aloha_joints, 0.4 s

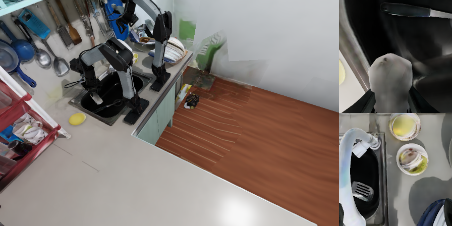R joints -13 79 101 -87 -5 -11, 269 -202 453, 44 -1 -90, -1 -100 0, 98. L joints 6 87 58 -55 -10 29, 272 210 218, 9 18 -98, -38 -90 -20, 29. Camera -467 617 962, 27 -53 -80, -89 -46 0
[0.097, 1.524, 1.009, -0.952, -0.171, 0.498, 0.29, -0.227, 1.370, 1.769, -1.527, -0.092, -0.197, 1.00]

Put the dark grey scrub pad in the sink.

[-0.105, 1.478, 0.934, -0.992, -0.174, 0.211, 0.18, -0.227, 1.370, 1.769, -1.527, -0.092, -0.197, 1.00]
